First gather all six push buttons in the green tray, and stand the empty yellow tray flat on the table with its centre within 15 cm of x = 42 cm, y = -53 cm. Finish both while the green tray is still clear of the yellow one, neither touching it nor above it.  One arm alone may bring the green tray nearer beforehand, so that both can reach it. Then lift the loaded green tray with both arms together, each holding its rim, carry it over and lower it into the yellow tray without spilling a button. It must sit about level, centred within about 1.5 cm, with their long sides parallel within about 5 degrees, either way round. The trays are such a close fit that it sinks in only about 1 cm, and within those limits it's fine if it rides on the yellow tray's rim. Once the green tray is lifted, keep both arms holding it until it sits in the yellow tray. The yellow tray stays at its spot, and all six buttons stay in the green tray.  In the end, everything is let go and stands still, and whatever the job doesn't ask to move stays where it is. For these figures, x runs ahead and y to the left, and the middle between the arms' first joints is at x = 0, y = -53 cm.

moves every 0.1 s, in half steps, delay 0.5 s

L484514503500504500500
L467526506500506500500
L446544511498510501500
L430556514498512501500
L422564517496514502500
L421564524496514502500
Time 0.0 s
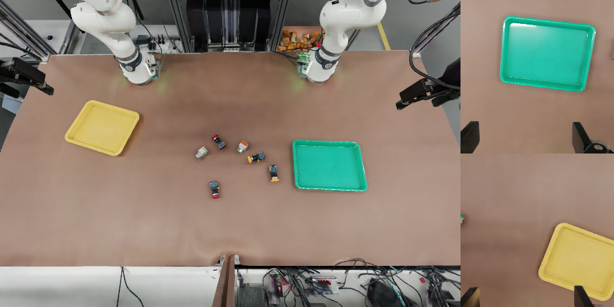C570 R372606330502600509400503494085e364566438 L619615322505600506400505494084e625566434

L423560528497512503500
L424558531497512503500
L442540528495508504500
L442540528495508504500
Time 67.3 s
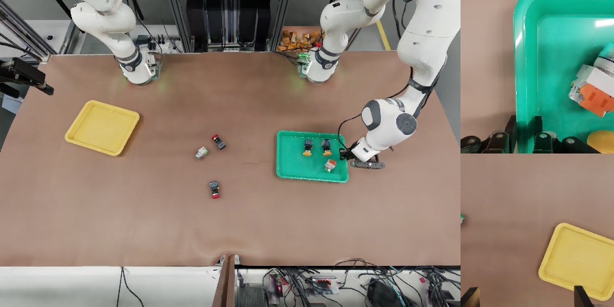C570 R372606330502600509400503494085e364566438 L634731325498600500401498512016e633581405

L451484561499508494490
L442484567500508496490
L437482571500510496490
L451482561500508496490
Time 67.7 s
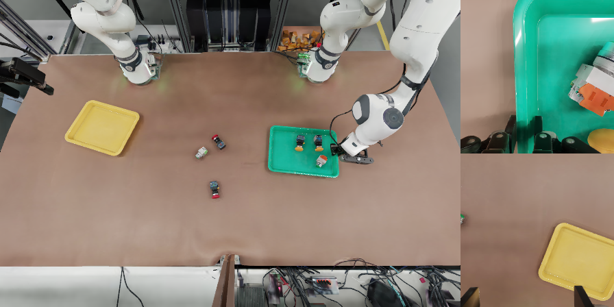C570 R372606330502600509400503494085e364566438 L625731330498600500401498514016e630579408

L444482566499508494490
L439482569498508495490
L452484560498508495490
L444484566498508496490
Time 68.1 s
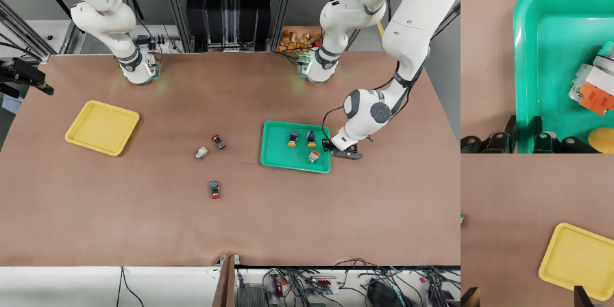C570 R372606330502600509400503494085e364566438 L616731336498600500402498517016e627577410

L441484570498508496490
L454484560500508496490
L448482565499508494490
L442482567498508495490
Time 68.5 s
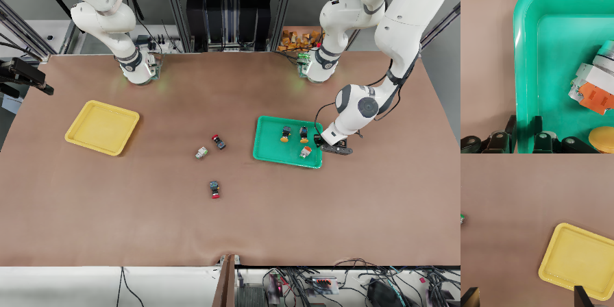C570 R372606330502600509400503494085e364566438 L608731342498600501402498520016e624576413

L456482559498508495490
L448484565498508495490
L444484566498508495490
L457484556498508496490
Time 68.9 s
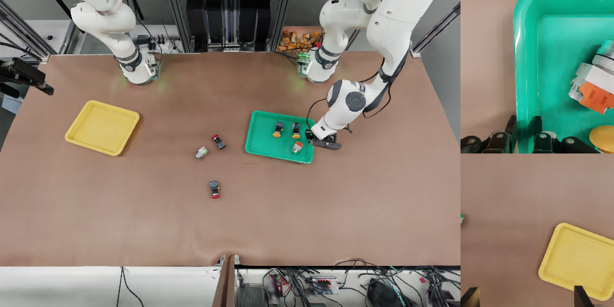C570 R372606330502600509400503494085e364566438 L599731348498600501403497523016e621574415

L449484562498508496490
L444484566497508497490
L460484557496506495490
L451484561496508495490
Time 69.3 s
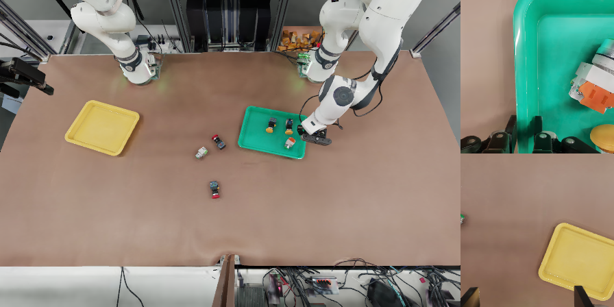C570 R372606330502600509400503494085e364566438 L590731353498600501403498526016e618574417

L445484564498508495490
L459484555498508496490
L453484558497508497490
L456484559496508495490
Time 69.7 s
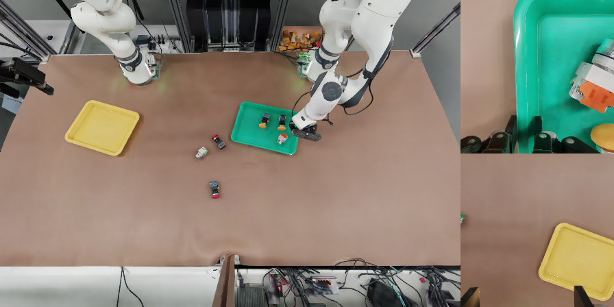C570 R372606330502600509400503494085e364566438 L581731359498600502404498529015e616573419

L463484554496506495490
L464488551496506495490
L470490546497506497490
L477492543497506497490
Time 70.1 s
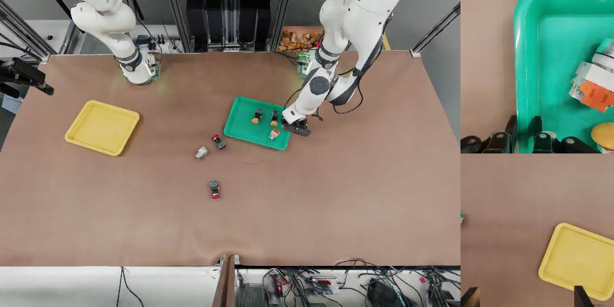C570 R372606330502600509400503494085e364566438 L572731365498600502405498532015e613573420

L482494539497506497490
L489494533497504497490
L493500529498504496490
L498506525
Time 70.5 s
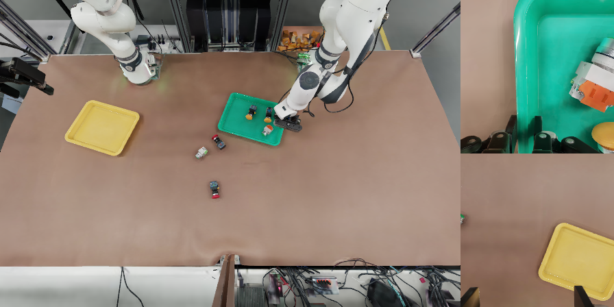C570 R372606330502600509400503494085e364566438 L564731371498600502406498534015e610573421

L502512523
L502518523
L500522524
L502520523
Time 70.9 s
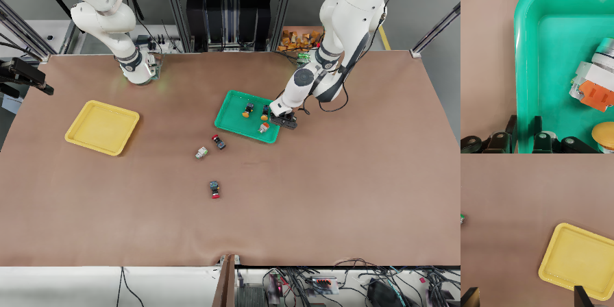C570 R372606330502600509400503494085e364566438 L560731373498600501407498536015e609573422

L503514521
L505510517
L507506516
L506504515
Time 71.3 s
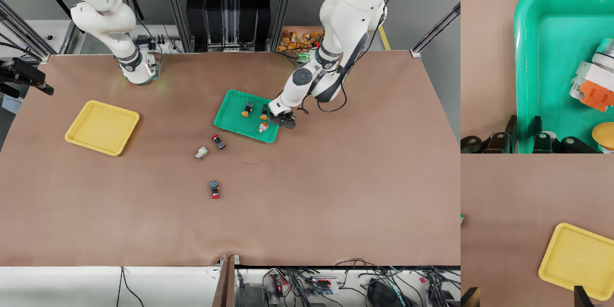C570 R372606330502600509400503494085e364566438 L559731374498600501407498536015e608573422

L506504515
L506504515
L506504515
L506504515
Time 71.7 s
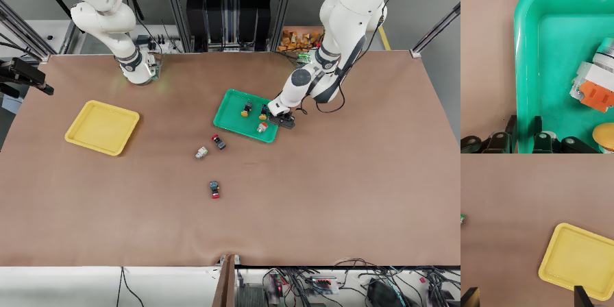C570 R372606330502600509400503494085e364566438 L559733375498600501407498536015e607574420

L506504515
L506504515
L507502512
L507502510
L507502510
R513514494 L507502510
R528526490 L507502510
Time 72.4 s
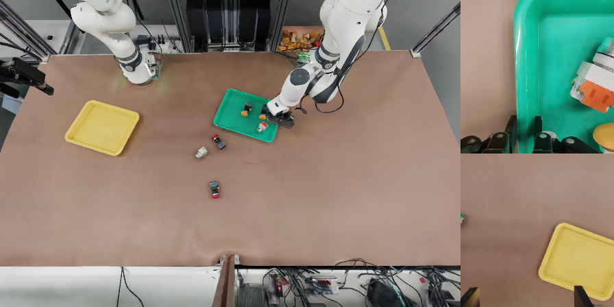C570 R372606330502600509400503494085e364566438 L559733376499600501407499536016e607574421

R549546483497498499500 L507502510
R566562475 L507502510
R572568475496500500500 L507502510
R575572476 L507502510
R575572476496500500500 L507502510
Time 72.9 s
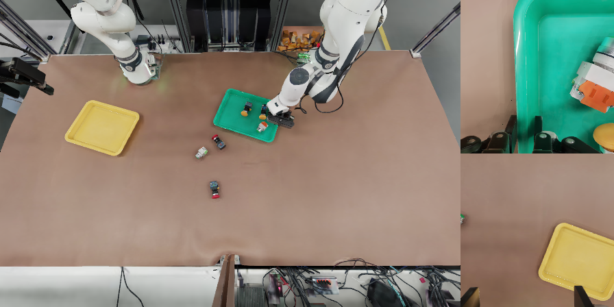C570 R372606330502600509400503494085e364566438 L559733376500600500407499536016e607574421

R574572474 L507502510
R553552481 L507502510
R553552481497500499500 L507502510
R556554478496500500500 L507502510
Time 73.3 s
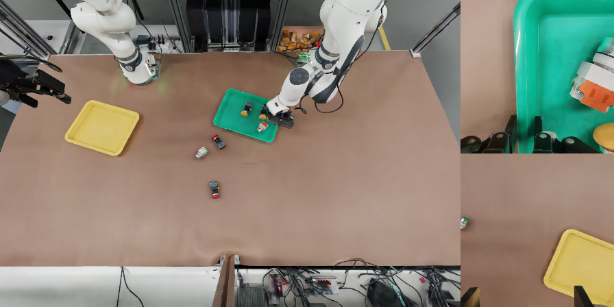C570 R380613327502600508400503492085e365566437 L559733376500600500407499536016e607574421

R566562475 L507502510
R554552483 L507502510
R555556482496502500500 L507502510
R556558478 L507502510
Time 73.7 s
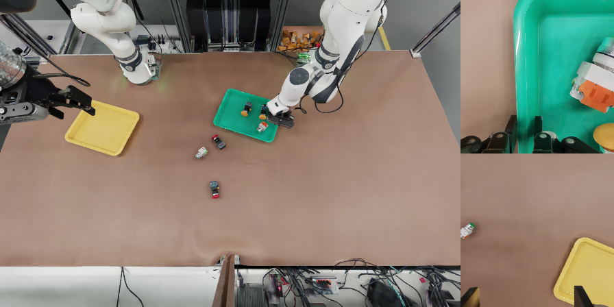C570 R390622324503600507401503490085e367567436 L559733376500600500407499537016e607574421

R563564474494500501500 L507502510
R551550482 L507502510
R553554481496500502495 L507502510
R554556478495500502494 L507502510
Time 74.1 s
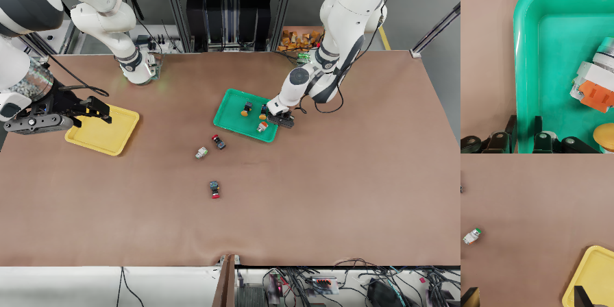C570 R398630321503600506401504489085e368568433 L559733376500600500407499537016e607574421

R560562473495500502495 L507502510
R548552479495502504500 L507502510
R549554476495502504500 L507502510
R552558475495500504500 L507502510
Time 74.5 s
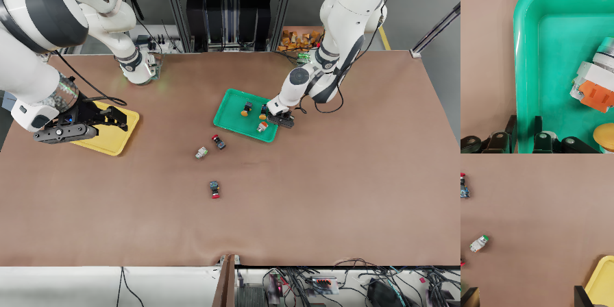C570 R406638318505600504401505488085e370569431 L559733376500600500407500537016e607574421

R560562472493500505500 L507502510
R547550477495500504500 L507502510
R550552476495500504500 L507502510
R553554472495500504500 L507502510
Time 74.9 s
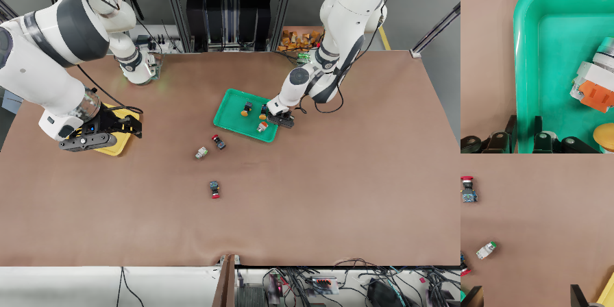C570 R415645315506600503401506487079e371570427 L559733376500600500407500537016e607574421

R562560466493500503500 L507502510
R552546468493500505500 L507502510
R556550469495500504500 L507502510
R559552465495500502500 L507502510
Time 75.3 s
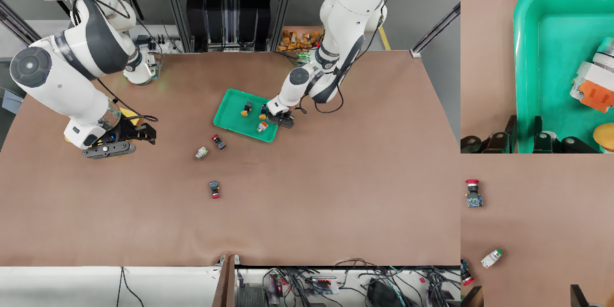C570 R423653313506600502401506486079e374573423 L559733376500600500407500537016e607574421

R566558462493500503500 L507502510
R552548468495500502500 L507502510
R556552469495500502500 L507502510
R560554467495500502500 L507502510
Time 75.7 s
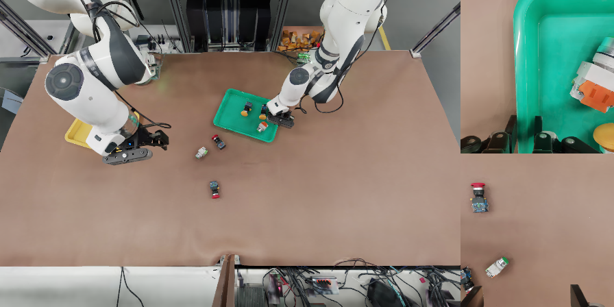C570 R430661311505600500401505484079e376576418 L559733376500600500407500537016e607574421

R567558464493500503500 L507502510
R554546469495500502500 L507502510
R558550468495500502495 L507502510
R561554464495500502495 L507502510
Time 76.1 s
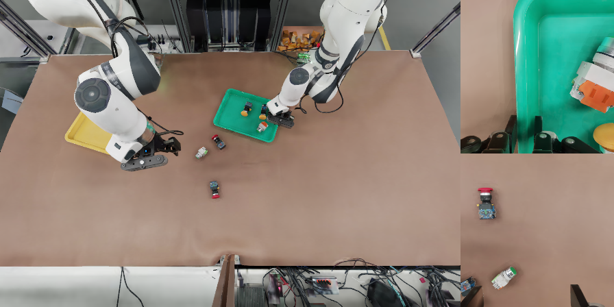C570 R438668308506600499402505483079e379580413 L559733376500600500407500537016e607574421

R568560461493500503500 L507502510
R556550469493500503500 L507502510
R560554467493500503500 L507502510
R562556466493500503500 L507502510
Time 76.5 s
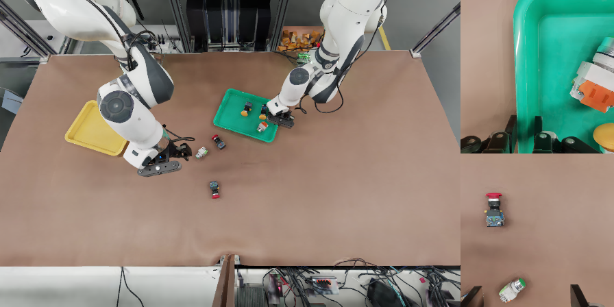C570 R446676305506600498402506482079e383585408 L559733376500600500407500537016e607574421

R568562461493500503500 L507502510
R555550467495500502500 L507502510
R553558466493500503500 L507502510
R550566465493500503500 L507502510
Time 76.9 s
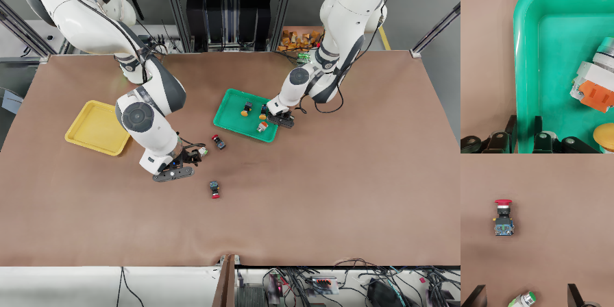C570 R454683302506600497402505481074e387591403 L559733376500600500407500537016e607574421

R555576465491500504500 L507502510
R544560470493502503500 L507502510
R539568474493502503500 L507502510
R531568476493502503500 L507502510
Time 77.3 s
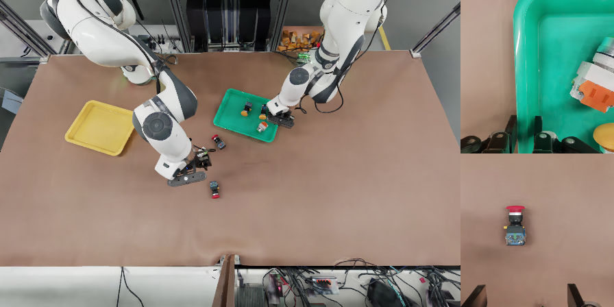C570 R462691299507600496402506479074e391598399 L559733376500600500407500537016e607574421

R527568477493502503500 L507502510
R524564481493502505500 L507502510
R521548482493502505500 L507502510
R517540484493500505500 L507502510
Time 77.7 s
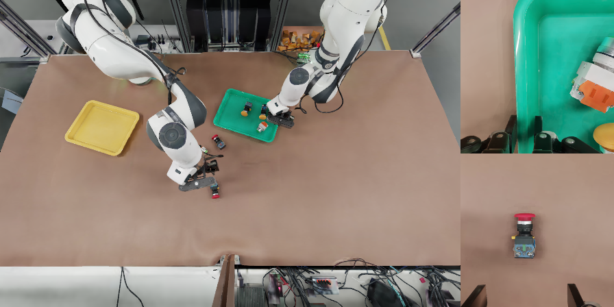C570 R469700297507600495402506479074e396606396 L559733376500600500407500537016e607574421

R513532485493500503500 L507502510
R510530487495502502500 L507502510
R507528490495502504500 L507502510
R507528490495502504500 L507502510
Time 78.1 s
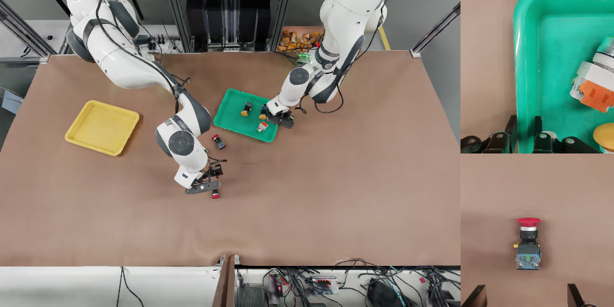C570 R472709295507600495402506479074e398612393 L559733376500600500407500537016e607574421

R509526490495500504500 L507502510
R509526491493500505500 L507502510
R509526491493500505500 L507502510
R508520492493500505500 L507502510
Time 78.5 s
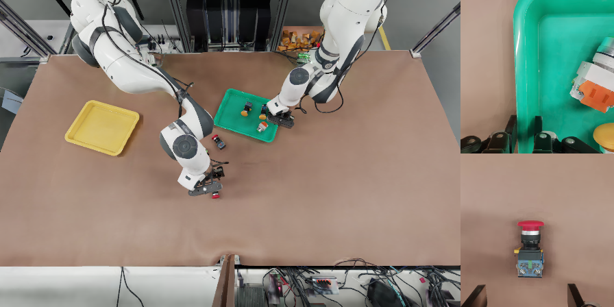C570 R473714294507600494402506479074e399616392 L559733376500600500407500537016e607574421

R508514492493500505500 L507502510
R507508490495502502500 L507502510
R505506491495502502500 L507502510
R506506493495502504500 L507502510
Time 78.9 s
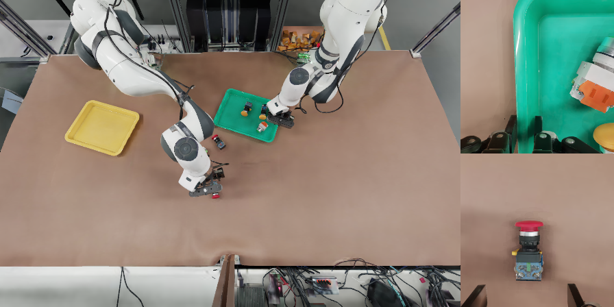C570 R473717294507600495402506479074e400618392 L559733376500600500407500537016e607574421

R504508494495500504500 L507502510
R505508496495500504500 L507502510
R505508496495500504500 L507502510
R505508496495500504500 L507502510
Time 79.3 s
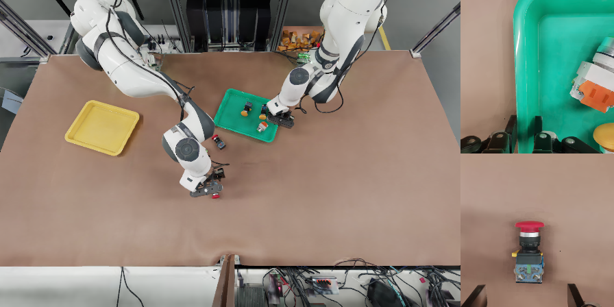C570 R473718294507600494402506479074e400619392 L559733376500600500407500537016e607574421

R505508496495500504500 L507502510
R505508496495500504500 L507502510
R505508496 L507502510
R505506496 L507502510
R503504497 L507502510
L507502510
R498498496 L507502510
R498498496 L507502510
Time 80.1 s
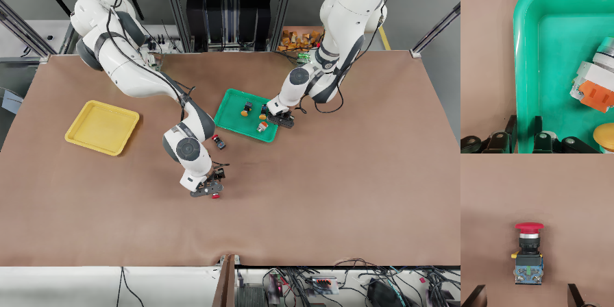C570 R473718294506600493402505478074e400619392 L559733376500600500407500537016e607574421

L507502510
L507502510
L507502510
L507502510
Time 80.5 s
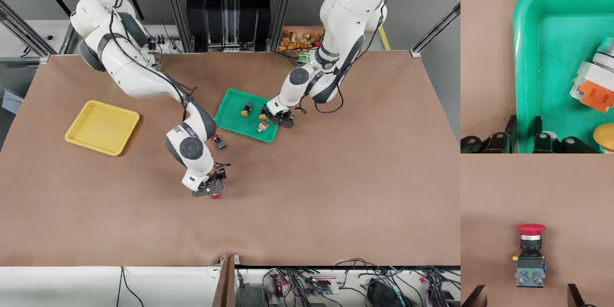C570 R474719294505600492402504479074e401620392 L559733376500600500407500537016e607574421

R498514496499502498500 L507502510
R499528494499504498500 L507502510
R501544493 L507502510
R503554492 L507502510
R505542491 L507502510
R505538491 L507502510
R505530491 L507502510
R506526493 L507502510
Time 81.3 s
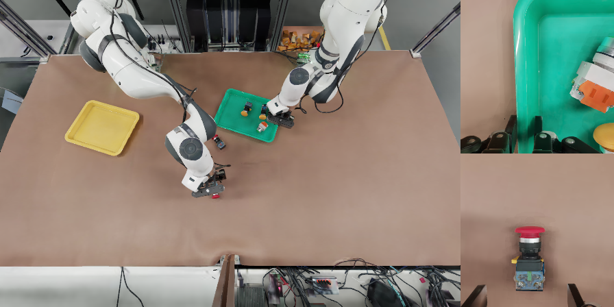C570 R474721293506599492402504480074e401621392 L559733376500600500407500537016e607574421

R504520494 L507502510
R504518494 L507502510
R504518494 L507502510
R502518495 L507502510
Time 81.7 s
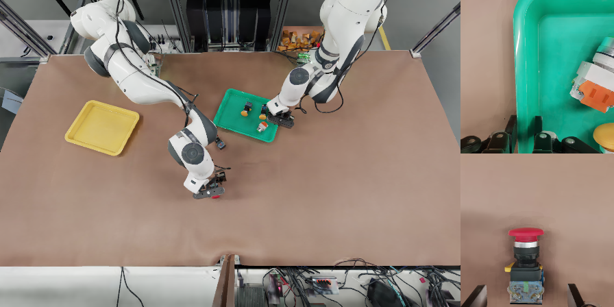C570 R474728292506599492402504480074e402626390 L559733376500600500407500537016e607574421

R503518497 L507502510
R503518497 L507502510
R503512497 L507502510
R503506497 L507502510
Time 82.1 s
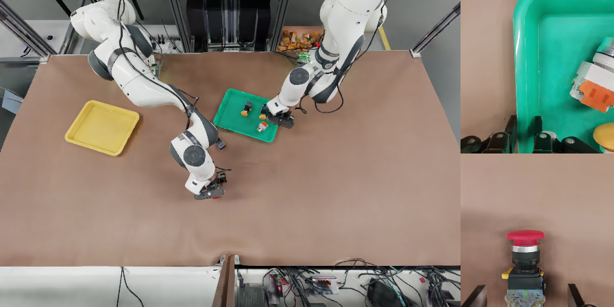C570 R474732292506599492402504480074e403629390 L559733376500600500407500537016e607574421

R503502497 L507502510
R501498497497500499460 L507502510
R501498497498500501460 L507502510
R499498498498500501460 L507502510
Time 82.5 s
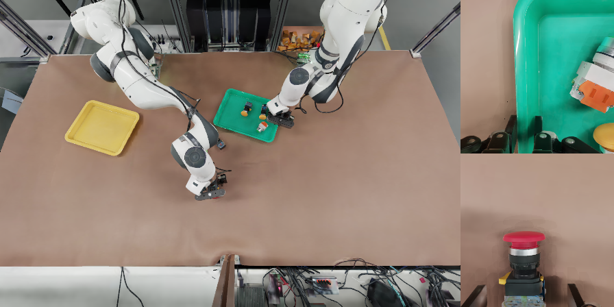C570 R474735292506599492402504481074e403632390 L559733376500600500407500537016e607574421

R498500501500500500460 L507502510
R500500500500500500460 L507502510
R498500501500500500463 L507502510
R498500501500500500463 L507502510
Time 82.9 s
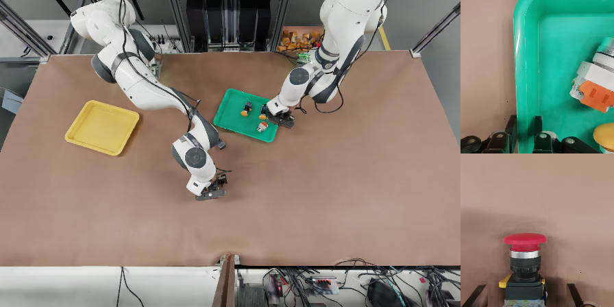C570 R475735291506599491402504481065e403633390 L559733376500600500407500537016e607574421

R498500501500500500464 L507502510
L507502510
L507502510
L507502510
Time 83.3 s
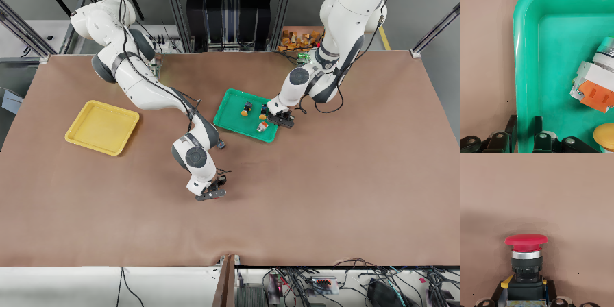C570 R475735291506599491402504480037e404632390 L559733376500600500407500537016e607574421

L507502510
L507502510
L507502510
L507502510
L507502510
L507502510
L507502510
L507502510
L507502510
R499480503 L507502510
R499460503 L507502510
R501418506500496500490 L507502510
R500380511502494499490 L507502510
R504368549503488501490 L507502510
R506372589505482502490 L507502510
R509412619508478503490 L507502510
R506446633508478503490 L507502510
R505474629506478504490 L507502510
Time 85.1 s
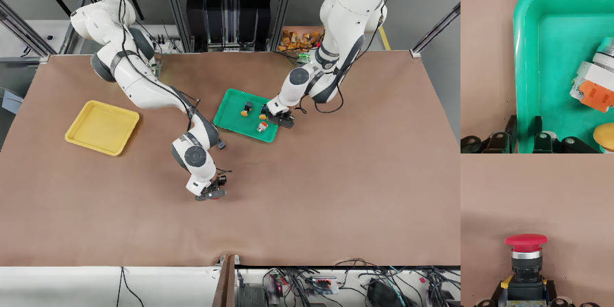C570 R476731289507599489402504480037e403630390 L559733376500600500407500537016e607574421

R496490596503482503490 L507502510
R498492590503484501490 L507502510
R503490591501484502490 L507502510
R509486599501482502490 L507502510
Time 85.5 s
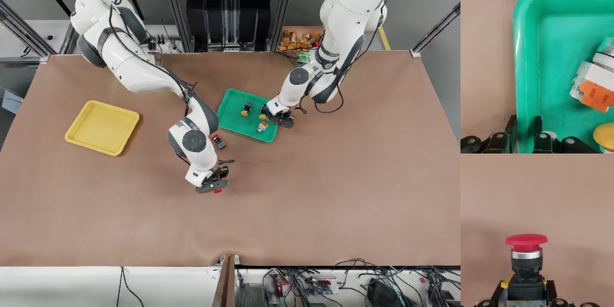C570 R479714299508599490403505475037e402614395 L559733376500600500407500537016e607574421

R505484581501486502490 L507502510
R506480583500486500490 L507502510
R505480585500486500490 L507502510
R507480595500486500490 L507502510
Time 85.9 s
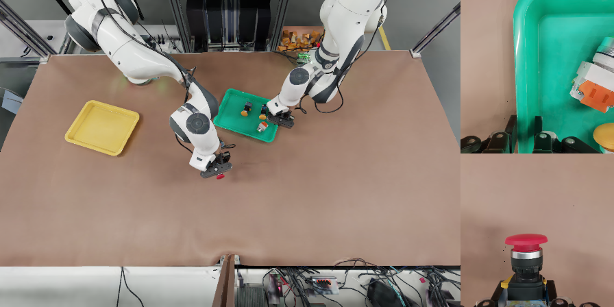C570 R481715311507599491405504469037e400605399 L559733376500600500407500537016e607574421

R503482577500488500490 L507502510
R504480579501488502490 L507502510
R506480583498488501490 L507502510
R510480592498488501490 L507502510
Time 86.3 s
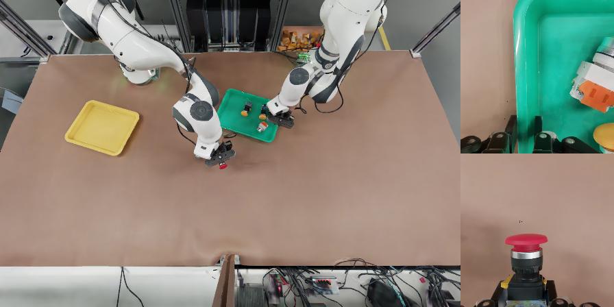C570 R483715323508599492407504463037e400599403 L559733376500600500407500537016e607574421

R508482573498490501490 L507502510
R506480578500490500490 L507502510
R507480580500490500490 L507502510
R511480589500488500490 L507502510
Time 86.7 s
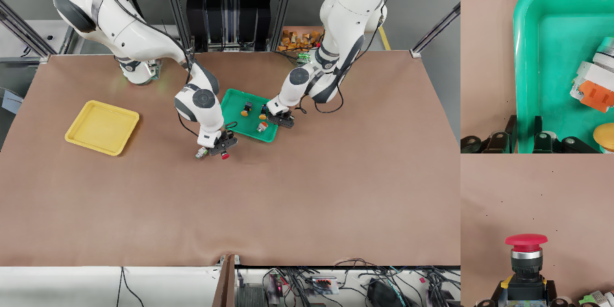C570 R485715335508599493410505457037e399594408 L559733376500600500407500537016e607574421

R507480569498492501490 L507502510
R508480573498492501490 L507502510
R508480577498490501490 L507502510
R511480589498488501490 L507502510
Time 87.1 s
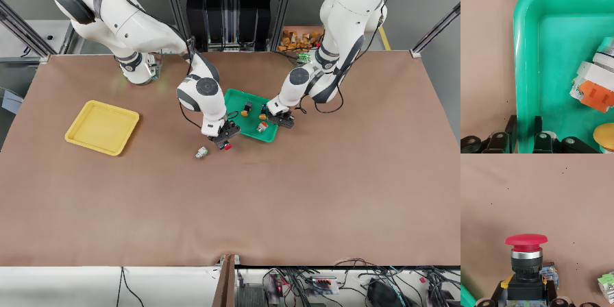C570 R488715346509599494412505452037e399590412 L559733376500600500407500537016e607574421

R507480569498492501490 L507502510
R508478573498492501490 L507502510
R509478575498490501490 L507502510
R512480587497488499490 L507502510
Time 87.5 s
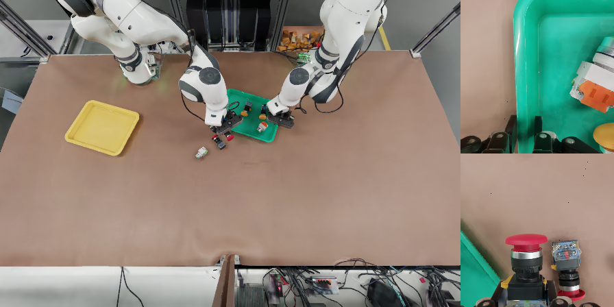C570 R490715357509599494415505448037e399587416 L559733376500600500407500537016e607574421

R509480566497492499490 L507502510
R507498565497494499490 L507502510
R508514562498494501490 L507502510
R510528568498492501490 L507502510
